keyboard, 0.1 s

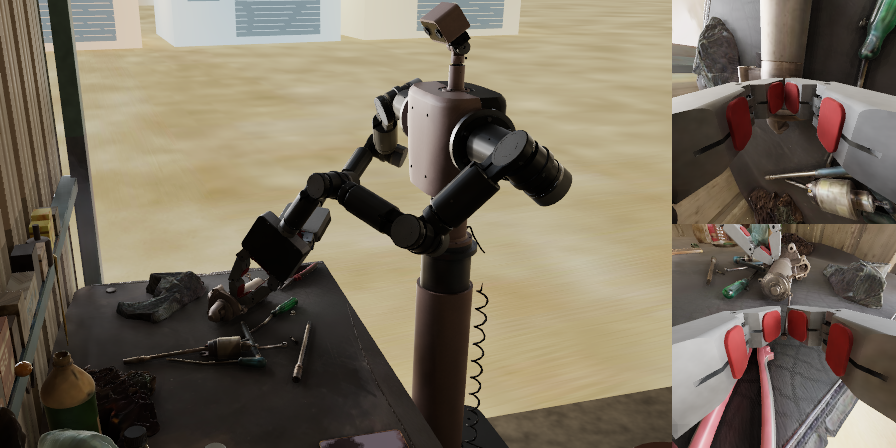R -175 817 1859, -37 40 -84, -92 -1 40, 9. L -249 802 1633, -50 82 28, 72 58 -39, 11. Base. Camera 856, 0 34 94, 100 0 0

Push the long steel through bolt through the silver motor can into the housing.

R> x1 L> x1
